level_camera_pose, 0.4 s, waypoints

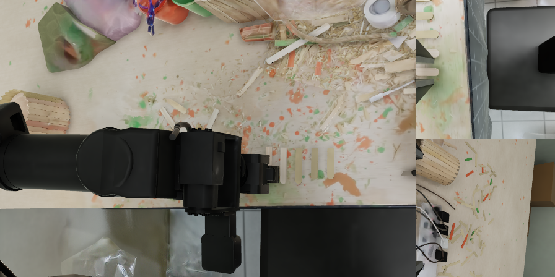R 137 476 207, -16 56 81, 98 -3 22, 107. L -265 692 12, 0 100 0, -100 0 4, 19. Camera 718, -46 88 9, 88 47 0
R534619302484556581598497522107 L434673253500600500400500504019

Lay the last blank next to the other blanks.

L434666253500600500400500503033
